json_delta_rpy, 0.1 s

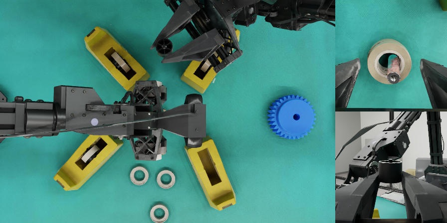R 106 18 242, -54 75 39, 81 59 -1, 22. L -4 33 37, 0 -24 -97, -100 -1 0, 65. Camera -1 13 722, 2 0 -100, 1 -100 0

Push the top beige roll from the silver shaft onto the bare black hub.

{"right": {"position": {"x": -0.5, "y": -0.1, "z": 0.2}, "grip": 0.00}, "left": {"position": {"x": 0.0, "y": -0.1, "z": 0.7}}}
